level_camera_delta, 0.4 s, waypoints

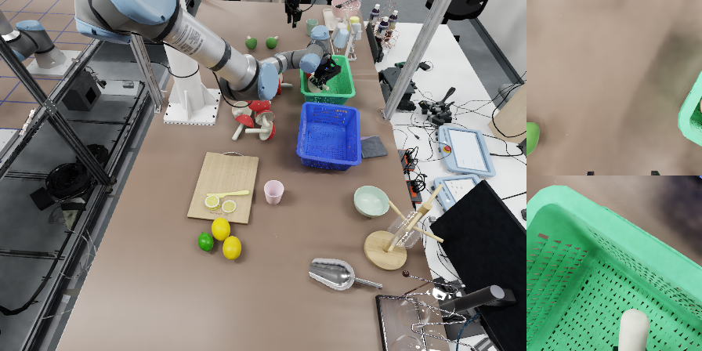R 312 921 1210, 23 96 14, -82 27 -51, 20. L 160 774 1546, 0 100 0, 44 0 -90, 52. Camera 1011, 1 82 58, 100 -1 0

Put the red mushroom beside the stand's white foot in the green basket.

R497525502500500500486 L500500500500500500501
